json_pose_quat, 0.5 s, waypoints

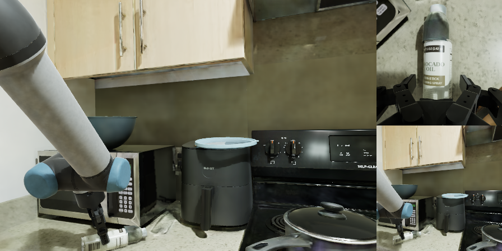R 594 239 53, 29 -7 -95, -62 -78 -13, 70. Camera 11 -291 368, 92 39 0, 39 -92 -2
{"arm": {"position": [0.594, 0.239, 0.053], "rotation": [0.018, -0.930, 0.335, -0.149], "gripper": 0.070}}

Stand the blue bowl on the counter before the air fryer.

{"arm": {"position": [0.617, 0.293, 0.217], "rotation": [0.151, -0.892, 0.391, -0.167]}}
